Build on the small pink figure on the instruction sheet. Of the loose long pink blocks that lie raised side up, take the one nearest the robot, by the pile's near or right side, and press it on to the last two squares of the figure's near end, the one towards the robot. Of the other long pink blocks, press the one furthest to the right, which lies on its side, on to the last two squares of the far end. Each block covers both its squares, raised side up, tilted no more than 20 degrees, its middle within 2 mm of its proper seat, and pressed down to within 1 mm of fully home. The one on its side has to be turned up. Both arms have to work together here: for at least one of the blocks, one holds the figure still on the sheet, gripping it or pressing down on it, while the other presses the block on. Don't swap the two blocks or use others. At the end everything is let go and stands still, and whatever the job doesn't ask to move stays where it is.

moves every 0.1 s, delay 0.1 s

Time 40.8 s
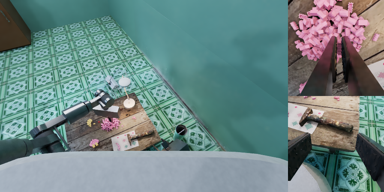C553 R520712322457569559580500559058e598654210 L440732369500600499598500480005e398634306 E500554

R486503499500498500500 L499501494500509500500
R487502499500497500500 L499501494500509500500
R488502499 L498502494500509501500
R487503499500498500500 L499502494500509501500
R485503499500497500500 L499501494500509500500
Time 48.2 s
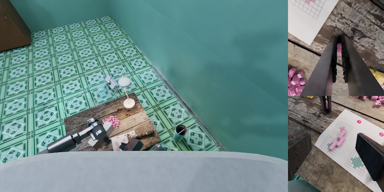C553 R458735322442571540557501582058e570653253 L435744333500600500444500417005e384650276 E500554

L500503500
L500502500
L500502500
L500503500
L500503500
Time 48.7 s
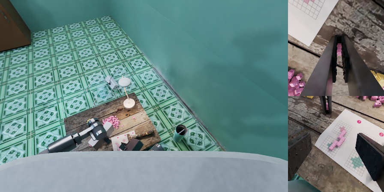C553 R458735322442571540557501582058e570653253 L435745333500600500444500417005e385651276 E500554

L500503500
L500502500
L500502500
L500503500
L500500500
L500500500
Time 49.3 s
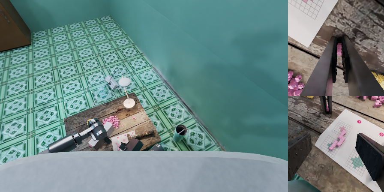C553 R458735322442571540557501582058e570653253 L435746333500600500444500417005e385651276 E500554

hold
L500500499
L500499499
hold
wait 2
L499500500500500500514
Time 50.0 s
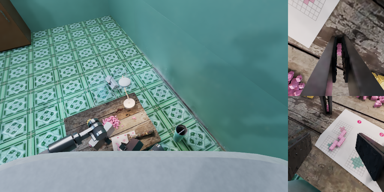C553 R458735322442571540557501582058e570653253 L435746333500600500444500417005e385651276 E500554

L500500500500500500505
hold
hold
hold
hold
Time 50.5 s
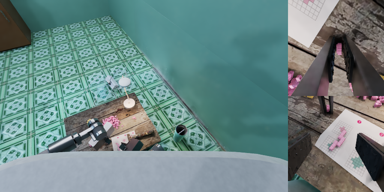C553 R458735322442571540557501582058e570653253 L435746333500600500444500417010e385651275 E500554

hold
L500497500500500500505
L500494500500500500505
L500491501500497500500
L500490501500494500500
L500494501500488500500
L500498501500483500500
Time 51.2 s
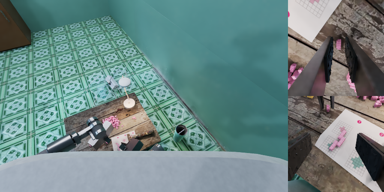C553 R458735322442571540557501582058e570653253 L435742333500600500453500412015e385651275 E500554

L501499500500482500500
L501499500500483500500
L501499501500483500500
L501499501500482500500
L501500500500482500500
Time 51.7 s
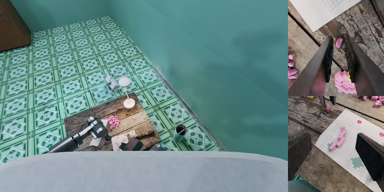C553 R458735322442571540557501582058e570653253 L435741334500600500486500401015e391653271 E500554

L500500500500483500500
L501499501500483500500
L501499501500482500500
L501499501500482500500
L501499501500483500500
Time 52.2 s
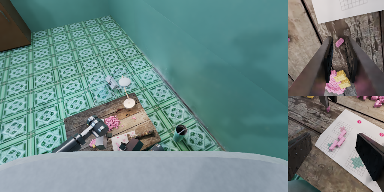C553 R458735322442571540557501582058e570653253 L435740334499600500520500402015e397655267 E500554

L501499501500483499500
L501499500500482499500
L501500500500482500500
L501500501500482500500
L501499501500482500505
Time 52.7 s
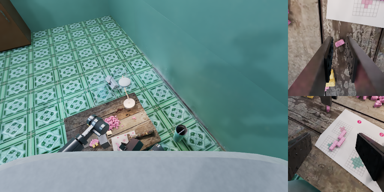C553 R458735322442571540557501582058e570653253 L435740335500600500552500415015e403656264 E500554

L501500500500483500505
L501500500500483500500e505500500
L501500501499482500500e503500501
L500500501499483500500
L500500501500484500500
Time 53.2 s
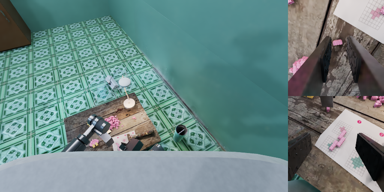C553 R458735322442571540557501582058e570653253 L435740335500600499578500437020e407656263 E500554

L501502500500491500500
L501504500
L500504500e488500504
L500504501e486500504
L498504501
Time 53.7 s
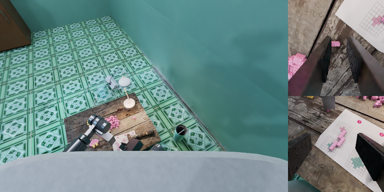C553 R458735322442571540557501582058e570653253 L435741334500600499583500444020e408656263 E500554

L500504500
L500503500
hold
Le495500501
Le495500501
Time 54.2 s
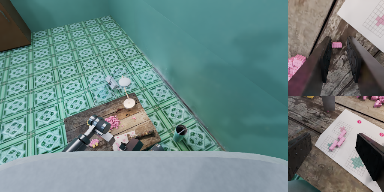C553 R458735322442571540557501582058e570653253 L436742334500600499583500444020e407656264 E500554

hold
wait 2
L500501502
L500501503
L501501503
L501501503
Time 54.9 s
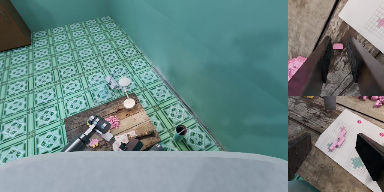C553 R458735322442571540557501582058e570653253 L435742335499600499582500443020e406655265 E500554

L500502502
L500503501e492500503
L500504501e491500503
L499504501
L500503500
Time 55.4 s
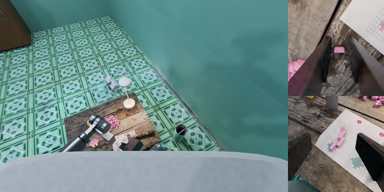C553 R458735322442571540557501582058e570653253 L436744336500600499582500443020e404655266 E500554

L500503499
L501502500
L500502500
hold
L500502500
